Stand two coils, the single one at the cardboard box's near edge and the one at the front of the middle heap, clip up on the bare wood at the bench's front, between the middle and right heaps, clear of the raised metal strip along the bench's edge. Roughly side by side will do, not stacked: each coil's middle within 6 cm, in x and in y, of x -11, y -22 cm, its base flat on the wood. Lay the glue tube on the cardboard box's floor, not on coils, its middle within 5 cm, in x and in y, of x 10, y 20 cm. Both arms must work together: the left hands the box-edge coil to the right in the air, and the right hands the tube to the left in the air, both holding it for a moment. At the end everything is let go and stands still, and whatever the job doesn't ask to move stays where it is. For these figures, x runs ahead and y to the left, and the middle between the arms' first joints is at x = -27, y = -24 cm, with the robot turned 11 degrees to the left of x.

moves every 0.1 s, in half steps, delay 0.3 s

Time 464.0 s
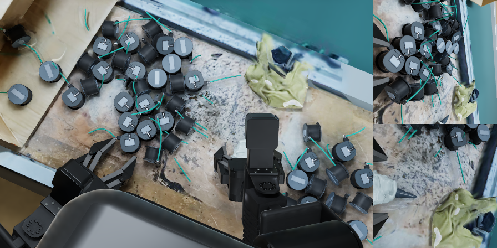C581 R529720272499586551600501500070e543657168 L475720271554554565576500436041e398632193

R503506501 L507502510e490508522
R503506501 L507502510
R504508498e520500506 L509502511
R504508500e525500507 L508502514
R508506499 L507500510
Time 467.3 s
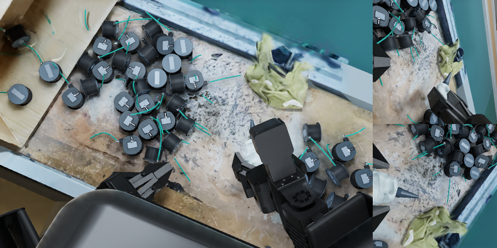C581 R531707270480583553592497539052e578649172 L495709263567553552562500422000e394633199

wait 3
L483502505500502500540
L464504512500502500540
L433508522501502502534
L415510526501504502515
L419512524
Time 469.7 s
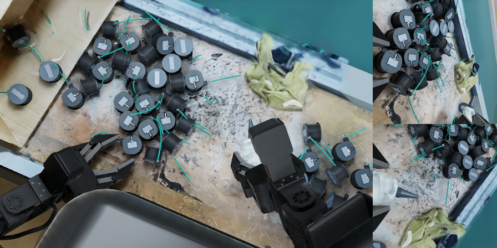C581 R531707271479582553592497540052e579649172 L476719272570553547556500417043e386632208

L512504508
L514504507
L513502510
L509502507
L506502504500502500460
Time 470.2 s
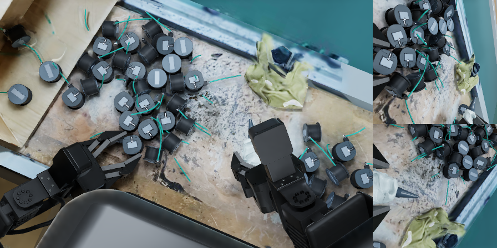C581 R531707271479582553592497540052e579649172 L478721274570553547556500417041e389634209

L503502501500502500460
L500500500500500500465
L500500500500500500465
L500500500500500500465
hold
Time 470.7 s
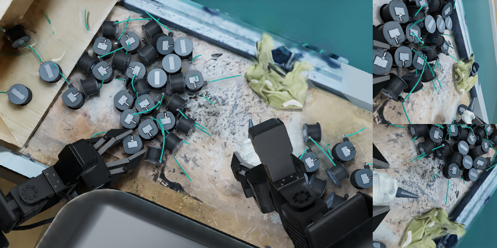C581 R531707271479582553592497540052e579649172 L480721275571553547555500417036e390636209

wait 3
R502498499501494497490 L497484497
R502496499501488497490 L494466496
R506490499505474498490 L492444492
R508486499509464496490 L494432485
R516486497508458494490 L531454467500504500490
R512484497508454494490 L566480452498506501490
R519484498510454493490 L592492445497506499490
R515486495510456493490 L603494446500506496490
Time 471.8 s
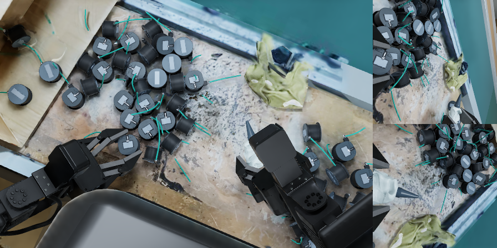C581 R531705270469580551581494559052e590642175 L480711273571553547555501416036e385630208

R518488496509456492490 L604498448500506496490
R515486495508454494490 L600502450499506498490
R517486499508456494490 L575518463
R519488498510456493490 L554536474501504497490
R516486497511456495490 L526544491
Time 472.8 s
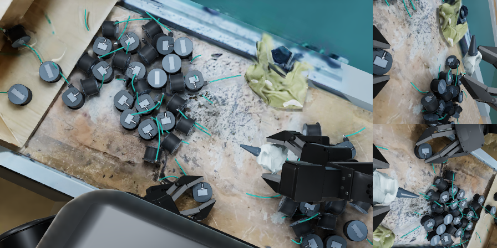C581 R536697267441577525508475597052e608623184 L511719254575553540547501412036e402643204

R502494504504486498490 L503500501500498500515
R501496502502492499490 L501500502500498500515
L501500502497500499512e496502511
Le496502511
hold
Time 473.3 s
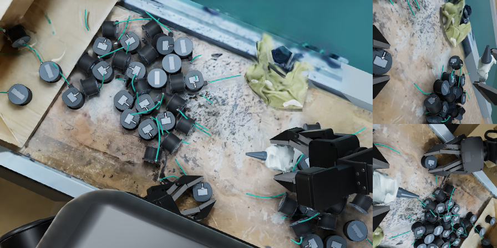C581 R538695266439578515487471595052e609622187 L511721254574553541548501412042e403644205

hold
hold
hold
hold
hold
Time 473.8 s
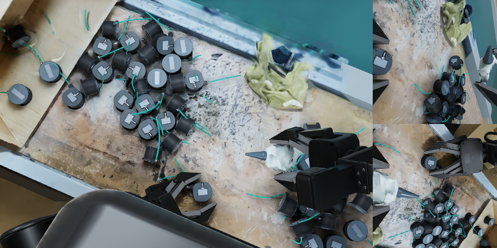C581 R538695267439578515486471595052e609622187 L511721254575553540547500412049e403644205

L494484496
L489466494
L489440494504508500500
L491420500507516501500
L511422515513530501494
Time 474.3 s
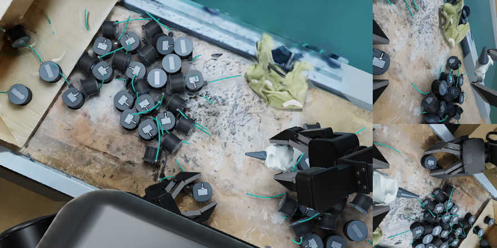C581 R538695267439578515486471595052e609622187 L511719254575553540547500412049e401643206

L528434529518540501494
L538440542520544500491
L542438545522544499494
L536444543522538499493
L533448540519536498495
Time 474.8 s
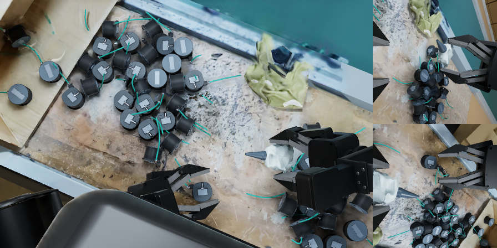C581 R538695267439578515486471595052e609622187 L513702256582551525524509403043e393641214

L527460532515530500495
L522468530513522501500
L514478518508514499500
L510484513506508499500
L504494505
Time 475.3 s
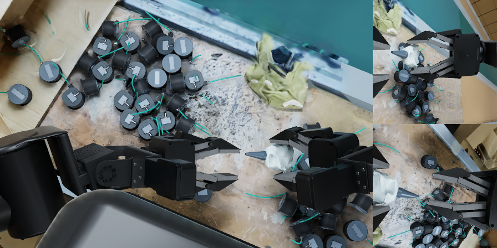C581 R538695267439578515486471595052e609622187 L521691264587549506494522403035e394645232

hold
hold
hold
L513508499
L524514500
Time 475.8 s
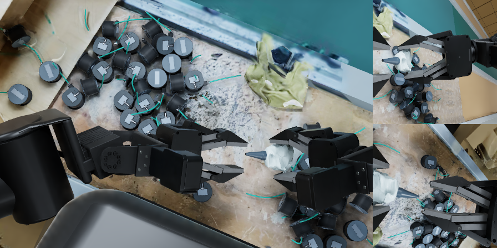C581 R538695267439578515486471595052e609622187 L523687266587548502487526404033e395646237

L529514501498502501500
L523510503
L519508505
L513506501
L511506500
L513508501
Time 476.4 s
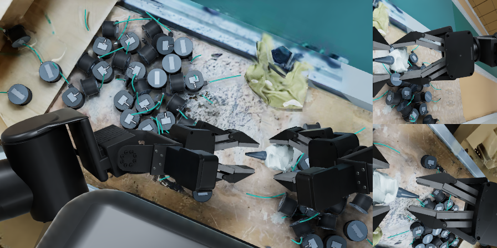C581 R538695267439578515486471595052e609622187 L528690266587549500486526404033e400649238

L513508501
L513506501
L507506501500502500467
L503504501500502500467
L501500502500500500480
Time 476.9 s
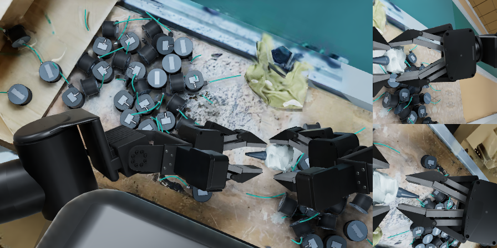C581 R538695267439578515486471595052e609622187 L531691266587549500486526404033e403650238

L501500497500500500486
L501500497500500500486
L501500497500500500486
L502500499
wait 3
R500500500500500500521
R500500500500500500521
R500500500500500500516
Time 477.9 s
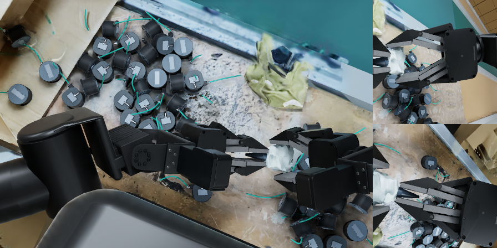C581 R538695266439578515486471595052e609622187 L532692267587549500486526405015e404651238

hold
hold
hold
hold
L483492501
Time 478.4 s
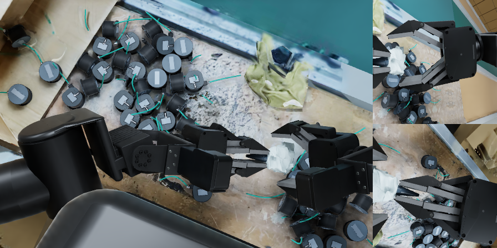C581 R538695267439578515486471595072e609622187 L532692266587549500485526405015e403650238

L468484501
L448486516499484498490
L436490532498468495490
L433500542498460495490
L439508551496456495490
L443512544495454493490
L444508546495454493490
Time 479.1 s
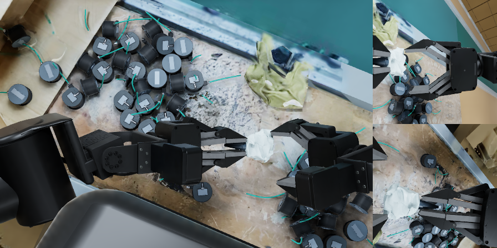C581 R538694267439577516486470594072e609622187 L523689270588547510497526403015e396646234

L443512544495454493490
L444510546497452493490
L445514544495454493490
L444512546495454493490
L444510551495452493490
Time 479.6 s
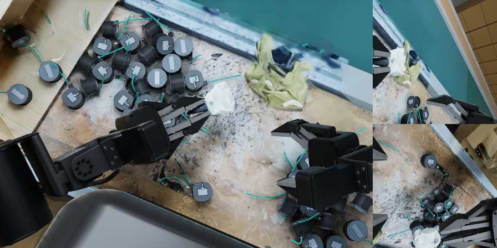C581 R538694267439577515486470595072e609622187 L507690286577541548543522412015e394642218

L445510550495452493490
L446510547497454493490
L445508548497454493490
L445510550497452493490
L446508552497452493490e532518503
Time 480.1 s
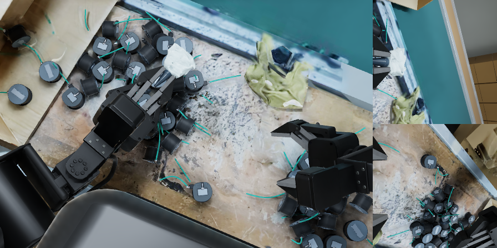C581 R538694267439577515486470595072e609622187 L493692300553539576577516438015e401643205

L446508556497454493490e527524521
L451506563499456494490
L447512569499454492490
L447516573499454492490e547534543
L444518586499452492490e541538565
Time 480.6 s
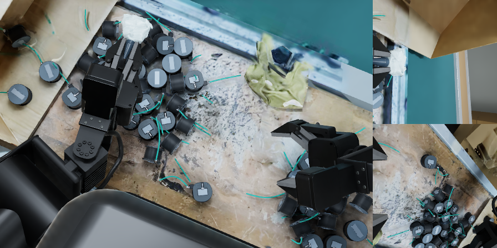C581 R538694267439578515486471595072e609622187 L478695313518539590597509476015e412648203

L448518597499456494490
L453516592501460493490
L457516582501462493490e543524577
L471526554500476496490e513514569
L488530538502490499490
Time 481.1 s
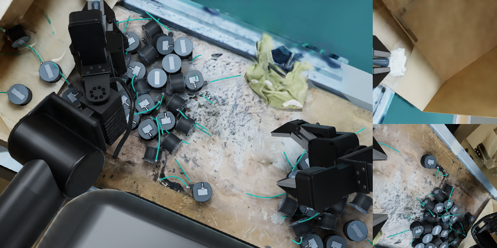C581 R538694267439578515486471595072e609622187 L464701333483542589598503518014e426656214

L496532515
L500524504e484500529
L500512500e476500521
hold
hold
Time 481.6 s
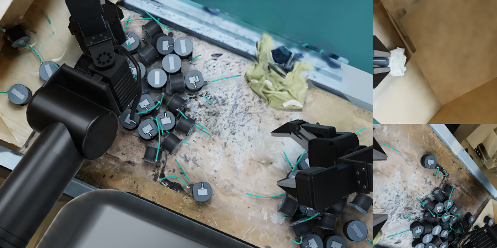C581 R538694267439578515486471595072e609622187 L458708343470543585594499534014e431659225

hold
hold
L498498501501500502528
L500500500500500500528
L500500500500500500522
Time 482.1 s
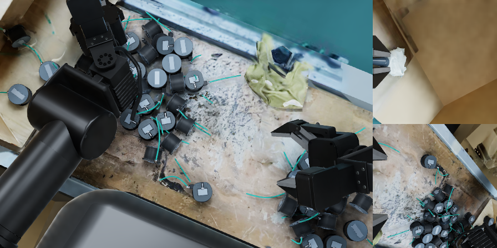C581 R538694267439578515486471595072e609622187 L458709343470542586594500533014e429659228

L500500500500500500506
hold
hold
hold
L505490482
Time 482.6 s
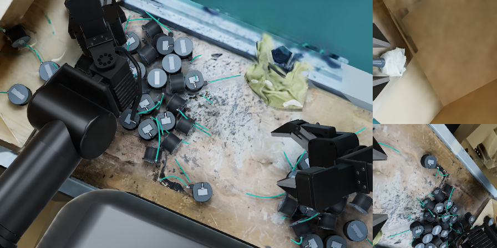C581 R538694267439578515486471595072e609622187 L458709343470542586594500533041e428659227

L512478467
L508480433e454488470
L499484409e439482459
L486498388
L476506375
L468514366e433458436
L466514367e433454446
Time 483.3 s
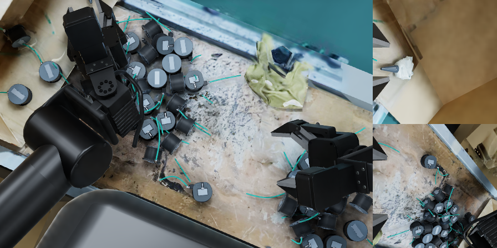C581 R538694267439578515486471595072e609622187 L459704329470541586594499534041e421656221

L478520379496506502500
L486524384496508502500
L497532408494510501500
L506538428494512501500e477484493
L506526458496510502500e482494508
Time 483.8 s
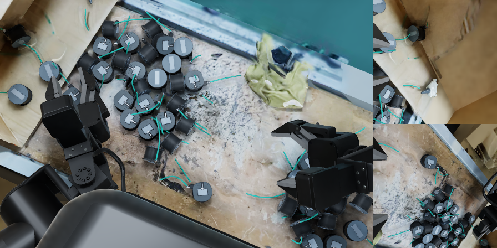C581 R538694267439578515486471595072e609622187 L453705299471541587595499532041e408647206

L507518475498508501500
L504506489
L502502495
hold
hold
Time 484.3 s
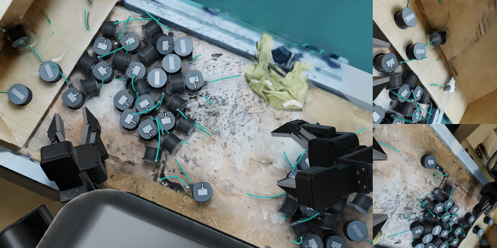C581 R538694267439578515486471595072e609622187 L453711286478543587597500525041e405644203

L494520511
L490536522
L488536527
L495518518
L496512517e498510525
L498512520e496510530
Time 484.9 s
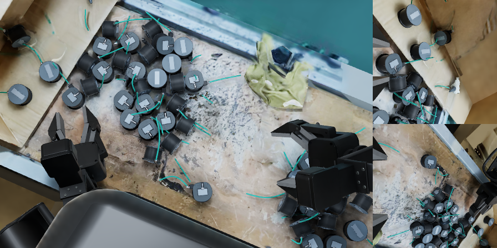C581 R538694267439578515486471595072e609622187 L452716288478544587597500524041e405645204

L497510523
L498508516
L497506514
L498502516
L498502516
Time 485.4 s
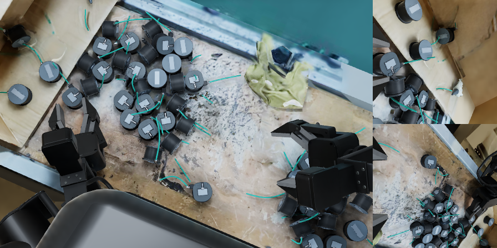C581 R538694267439578515486471595072e609622187 L451720292478544587597500525041e406648209

L498504516
L498504516e494504520
L496502511499500503460e493502518
L499498507501500502460
L501500502500500500465
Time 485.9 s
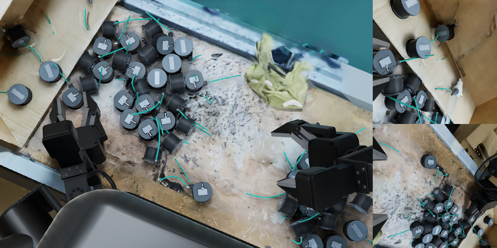C581 R538694267439578515486471595072e609622187 L451721295478544587597499525041e407648211

L501500502500500500465
L500500500500500500465
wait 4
R496498506499504498500 L503480497
R493498509498508496500 L503460492
R482490519498516495493 L511440484500502500490
R474488526496524491493 L519432479501504502490
R464482533495528489490 L562452482506514508490
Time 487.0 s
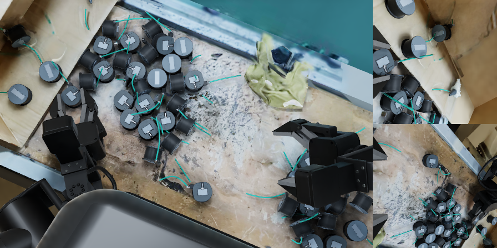C581 R539695267440578516488472595072e609622187 L451720297477544587597500525036e405648213

R462480538495532489493 L598476485508524514490
R458478540498530490491 L619488487509526516490e556528498
R460478539498530490494 L624488489512526517490e561530500
R464480533498526490492 L626492489509526516490
R467482530499520492495 L627490491511526515490
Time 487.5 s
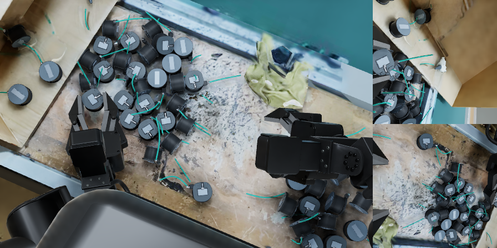C581 R534694274455586525511478597060e605627193 L466707292485538591599508513036e405648212

R474486525498516495494 L627488491511526515490
R476488519498512496500 L627488491512528517490
R482490514501508497500 L619488494511526515490
R487492510501504497500 L609490494510522513490
R494494507 L587490495507518512490e544514540
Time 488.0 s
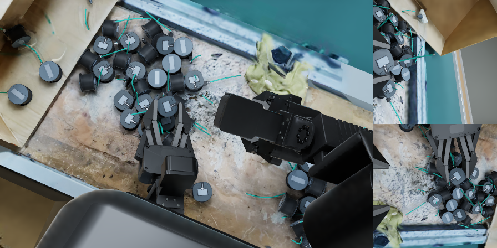C581 R529691281469591530531480593050e596635205 L498705289503527596597524490036e420655215

R493494505 L570490496506516508490e533512540
R497496503e494508496 L548490501506512504490
R497496503e493508494 L530496500503506503490
R494498501 L514498498
R499496503 L506498499e502502510
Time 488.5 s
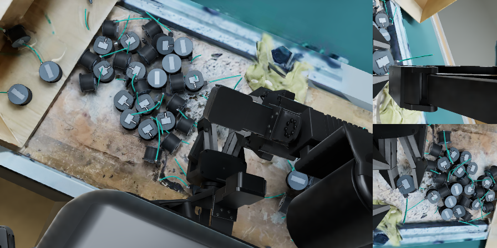C581 R527690283472591530534480592049e594636208 L519703287516522596591535477036e431659222

R499498503 Le498502512
R501498502
hold
hold
hold
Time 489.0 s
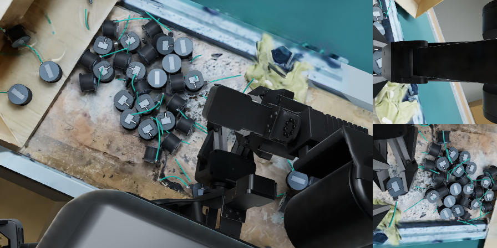C581 R527690283472591531533479592049e593637208 L523702287519521596590536475036e433659225

R495518502
R490536507
R489542509
R488538507
R490532507
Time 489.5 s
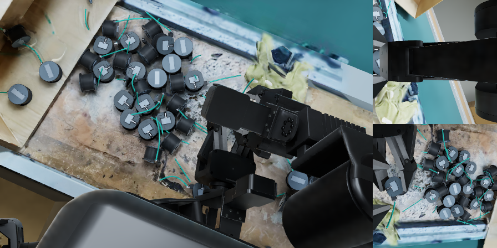C581 R526692284472591531533479592049e592638208 L523702287519521596590536475036e433659225

R495518502
R496514502
R495516502
R495518502
R495516502
